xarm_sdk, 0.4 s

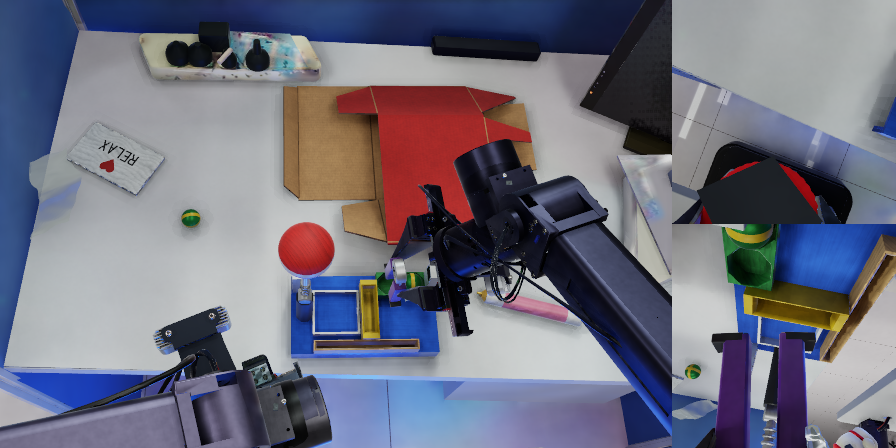R 278 -116 153, 5 52 -85, -98 -14 -14, 41. L 147 93 120, 41 17 -90, 40 -92 1, 51. Camera 6 4 868, 43 -5 -90, -1 -100 5
right.set_servo_cartesian([278.0, -116.2, 153.3, -170.9, 30.4, -77.5])
right.set_gripper_position(393)
left.set_servo_cartesian([147.5, 93.0, 119.8, 179.5, -26.0, 23.8])
left.set_gripper_position(497)

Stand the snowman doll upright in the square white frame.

right.set_servo_cartesian([289.7, -140.5, 173.9, -157.4, 23.3, -59.1])
right.set_gripper_position(228)
left.set_servo_cartesian([153.5, 32.5, 126.7, 178.8, -44.9, 24.1])
left.set_gripper_position(342)
